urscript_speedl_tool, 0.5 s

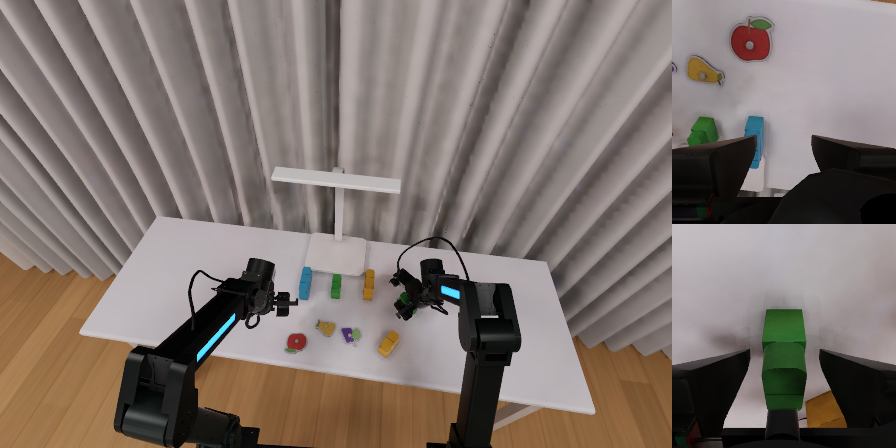R 235 956 485, -20 94 27, -81 0 -59, 58. L -171 824 410, 8 93 36, -100 7 4, 48. Camera 983, 0 76 65, 100 -1 0

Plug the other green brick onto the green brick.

speedl(in_tool([-0.001, 0.000, -0.001, 0.00, 0.00, 0.00]), a=5) # right
rq_move(201) # right
speedl(in_tool([0.000, 0.000, 0.000, 0.00, 0.00, 0.00]), a=5) # left
rq_move(108) # left
